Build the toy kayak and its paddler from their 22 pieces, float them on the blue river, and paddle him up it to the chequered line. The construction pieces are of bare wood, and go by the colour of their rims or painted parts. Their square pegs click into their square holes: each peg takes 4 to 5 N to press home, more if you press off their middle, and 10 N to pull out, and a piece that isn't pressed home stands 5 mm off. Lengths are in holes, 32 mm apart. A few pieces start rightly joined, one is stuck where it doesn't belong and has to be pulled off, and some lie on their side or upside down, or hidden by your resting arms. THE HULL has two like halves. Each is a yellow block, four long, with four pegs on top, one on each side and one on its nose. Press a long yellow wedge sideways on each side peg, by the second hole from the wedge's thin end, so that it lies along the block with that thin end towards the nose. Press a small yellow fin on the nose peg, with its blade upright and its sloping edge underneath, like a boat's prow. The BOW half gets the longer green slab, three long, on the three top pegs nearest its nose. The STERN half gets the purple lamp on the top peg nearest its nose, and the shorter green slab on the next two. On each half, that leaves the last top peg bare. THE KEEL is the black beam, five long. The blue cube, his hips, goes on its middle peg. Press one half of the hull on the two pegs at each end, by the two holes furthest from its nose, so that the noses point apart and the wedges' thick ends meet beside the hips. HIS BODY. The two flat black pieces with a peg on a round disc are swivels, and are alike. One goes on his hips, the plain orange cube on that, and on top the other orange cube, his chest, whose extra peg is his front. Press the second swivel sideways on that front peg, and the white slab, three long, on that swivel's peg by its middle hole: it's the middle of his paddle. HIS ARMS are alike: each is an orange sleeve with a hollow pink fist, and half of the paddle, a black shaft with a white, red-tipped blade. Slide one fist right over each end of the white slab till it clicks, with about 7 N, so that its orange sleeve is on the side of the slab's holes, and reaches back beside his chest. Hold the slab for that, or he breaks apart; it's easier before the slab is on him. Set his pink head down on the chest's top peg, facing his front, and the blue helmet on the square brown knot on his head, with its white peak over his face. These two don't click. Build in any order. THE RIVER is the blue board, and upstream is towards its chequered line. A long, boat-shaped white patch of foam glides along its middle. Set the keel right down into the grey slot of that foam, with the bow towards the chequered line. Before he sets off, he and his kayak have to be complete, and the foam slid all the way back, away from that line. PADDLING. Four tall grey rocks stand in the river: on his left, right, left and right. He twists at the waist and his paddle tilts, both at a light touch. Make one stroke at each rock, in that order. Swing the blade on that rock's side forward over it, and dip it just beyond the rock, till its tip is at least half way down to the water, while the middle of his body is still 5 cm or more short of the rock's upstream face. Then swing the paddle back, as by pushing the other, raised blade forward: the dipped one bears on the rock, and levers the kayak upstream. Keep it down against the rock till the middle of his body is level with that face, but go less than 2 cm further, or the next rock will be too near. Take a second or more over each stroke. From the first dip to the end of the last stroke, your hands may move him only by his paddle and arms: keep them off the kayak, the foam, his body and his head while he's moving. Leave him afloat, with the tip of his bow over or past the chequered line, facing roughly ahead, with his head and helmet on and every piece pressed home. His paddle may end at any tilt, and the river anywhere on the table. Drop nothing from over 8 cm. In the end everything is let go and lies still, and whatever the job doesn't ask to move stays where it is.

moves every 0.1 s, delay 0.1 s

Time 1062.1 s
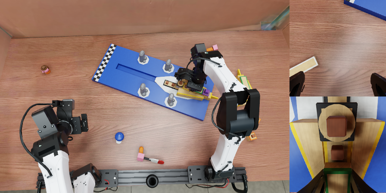C569 R558709342499600500538500593031 L430686301497582557600499506089

hold
hold
hold
R501500499499500500528 L509501512501502499460
R501500499499500500528 L519502523501504499460
